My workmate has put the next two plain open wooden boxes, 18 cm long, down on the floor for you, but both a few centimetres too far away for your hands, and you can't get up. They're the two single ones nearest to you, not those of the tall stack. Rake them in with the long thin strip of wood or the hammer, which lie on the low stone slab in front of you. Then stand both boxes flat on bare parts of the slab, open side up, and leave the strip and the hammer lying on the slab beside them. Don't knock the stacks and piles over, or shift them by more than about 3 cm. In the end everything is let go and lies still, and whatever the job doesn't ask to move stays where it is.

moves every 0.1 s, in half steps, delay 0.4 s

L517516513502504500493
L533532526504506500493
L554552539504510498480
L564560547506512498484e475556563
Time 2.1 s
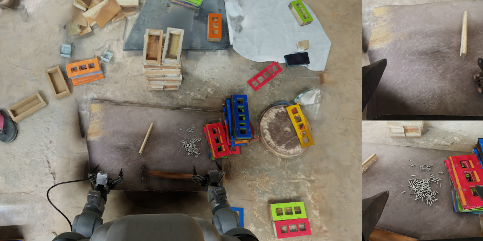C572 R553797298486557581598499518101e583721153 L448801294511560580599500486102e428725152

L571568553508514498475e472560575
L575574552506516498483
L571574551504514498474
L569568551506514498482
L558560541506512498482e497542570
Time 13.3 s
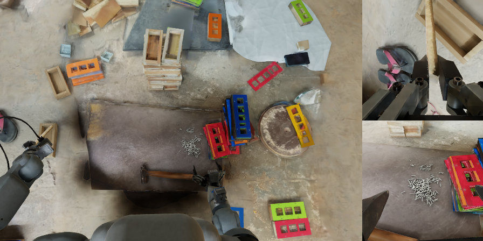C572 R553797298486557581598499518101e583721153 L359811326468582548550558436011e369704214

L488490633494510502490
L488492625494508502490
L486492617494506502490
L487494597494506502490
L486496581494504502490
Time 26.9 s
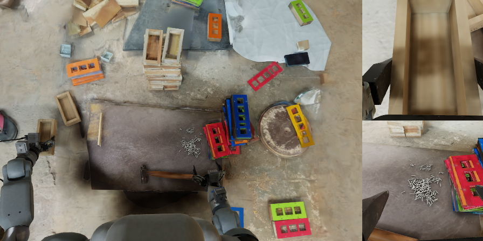C572 R553797298486557581598499518101e583721153 L364829334497575566600501504081e394738205

L637486525504510498490e526518501
L637488525504510500490e524516507
L639490523502508498490
L641490523502508498490
L635488523504508498490
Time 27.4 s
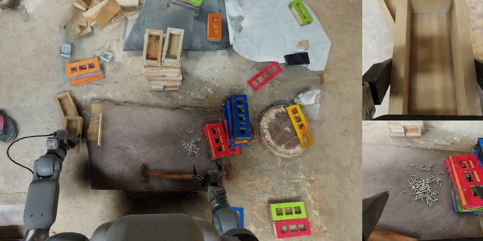C572 R553797298486557581598499518101e583721153 L399828339501575566600501498081e405745203

L637488523504508498490
L637490521502508498490e535520526
L637488523502508498490e534518532
L635490523502508500490
L639492521502508498490
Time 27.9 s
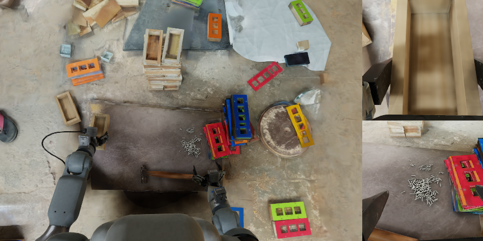C572 R553797298486557581598499518101e583721153 L432829342505575566600501492081e415751206

L633496520502508498490
L625500518502506500490e534512546
L609514515500506500490e522506549
L597524511500506500490
L564532507
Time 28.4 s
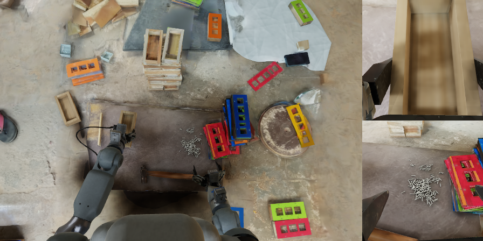C572 R553797298486557581598499518101e583721153 L466828347509575566599500486081e427756213

L544536504e504500532
L514522503e485496525
L502506504
L498496504
L498496504
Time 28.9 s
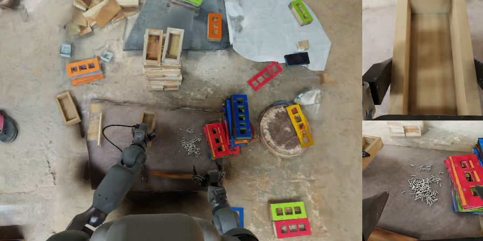C572 R553797298486557581598499518101e583721153 L487834349511575566599499483081e434758221

L500496504
L500496504
L500496504
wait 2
L500510500
L500524500
L500532498e483496519
L502530498e479494523
L498516500500502502521
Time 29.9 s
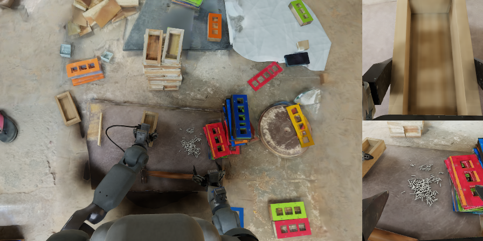C572 R553797298486557581598499518101e583721153 L487835349511575566599500483081e433757224

L498508498500502500521
L498506496500500500519
L498506496500500500506
L502506494
L502506494
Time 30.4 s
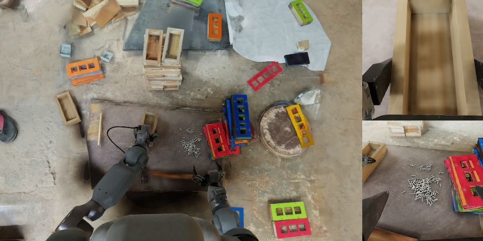C572 R553797298486557581598499518101e583721153 L487840350512574566599500483088e430757228

L500506496
hold
hold
hold
hold
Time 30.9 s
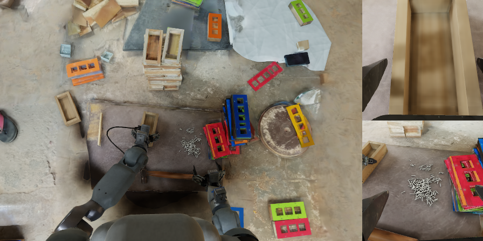C572 R553797298486557581598499518101e583721153 L487840350512574566599500483100e430757227

L500476494
L499452488
L486430491500496500500
L472424495e456488492
L446436505502490498500e446484497
L422450512504486500500
L399472519502480500500
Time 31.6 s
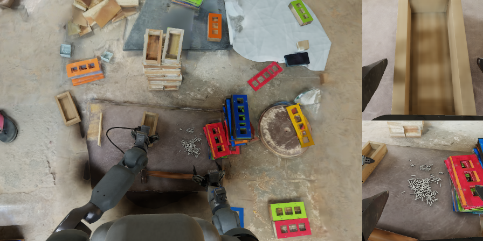C572 R553797298486557581598499518101e583721153 L486834347511575565599501483100e427756225

L377490524500474500500
L365498529500472500500e462484500
L363502527500472500500e458482506
L357502529502474504500
L363502531502474502500
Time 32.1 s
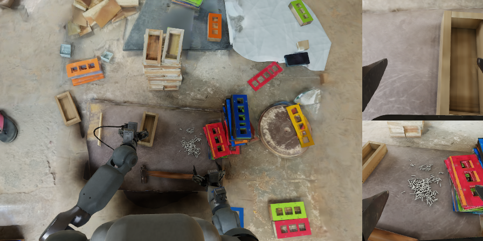C572 R553797298486557581598499518101e583721153 L468825349504575567600500495100e419754222

L363504527500472500500
L361502529500472500500
L359500529500472502500
L359502529500474502500e475486527
L367510526500478500500e473482529
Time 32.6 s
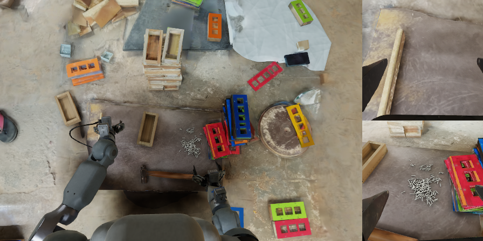C572 R553797298486557581598499518101e583721153 L432826355487574565598500520100e411750223

L369516522500480500500
L385526518500486500500
L397532515500490502500
L414534510498494502500
L432532507
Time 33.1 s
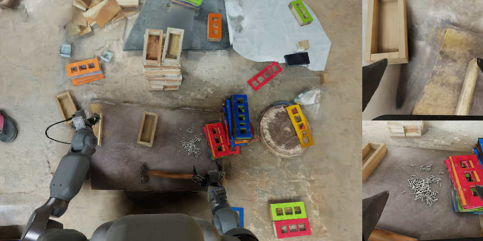C572 R553797298486557581598499518101e583721153 L403828361475574562592500538100e407748228

L460518504
L482506499
L496498502
L498496504
L498496504
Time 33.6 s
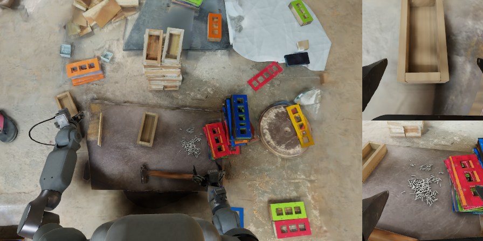C572 R553797298486557581598499518101e583721153 L383835364471575560590500543100e404745234

L498498502
hold
hold
L492512508
L489524519
L485540525
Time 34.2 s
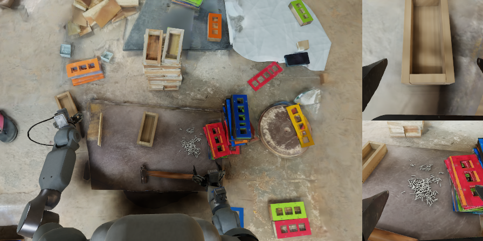C572 R553797298486557581598499518101e583721153 L382836364471575560590500543100e405745236

L483550529
L479556529
L477556529
L481550523
L481542515
L488526505498498500460
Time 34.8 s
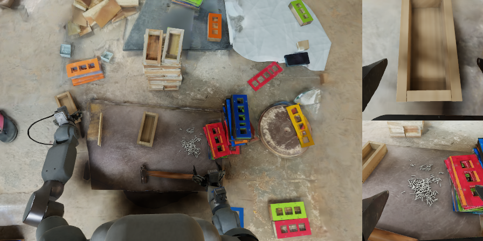C572 R553797298486557581598499518101e583721153 L379844372471574561590500543100e409744246

L494512496498498500460
L498504496500498500460
L502502498500500500460
L502502498500500500460
L502502500500500500460
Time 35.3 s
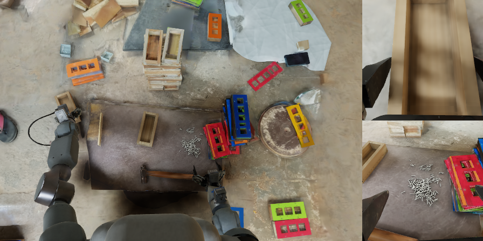C572 R553797298486557581598499518101e583721153 L376852376471574560590500544081e415741260

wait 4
L504476500
L504452500
L506416508
L513394515
L531398511506506498490
